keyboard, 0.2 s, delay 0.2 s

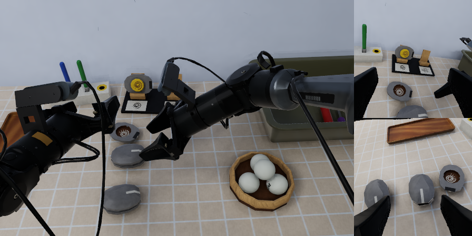R -62 445 376, -80 60 -1, 9 13 99, 73. L -164 365 393, 30 25 92, 93 -31 -21, 91. Camera 525, -2 71 70, 100 2 0

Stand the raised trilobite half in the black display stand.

R> a4 f2 s1 k1 L> a8 r17 s28 i2 l3 z5
